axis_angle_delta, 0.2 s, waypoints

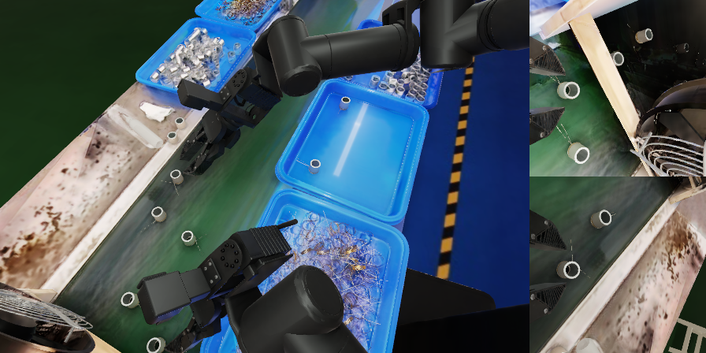R 581 -144 49, 54 46 -71, 64 -76 0, 39. L 441 176 56, 46 55 -70, 77 -64 0, 39. Camera 282 142 596, 18 -49 -85, -94 -34 0

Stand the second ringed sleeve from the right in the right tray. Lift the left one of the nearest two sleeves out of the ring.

right position: 0.4 0.4 -0.5; rotation: 0.79 0.17 0.58 0.2; gripper: 4.0
left position: 0.1 0.3 -0.3; rotation: 0.08 0.16 -0.98 0.8; gripper: 4.0
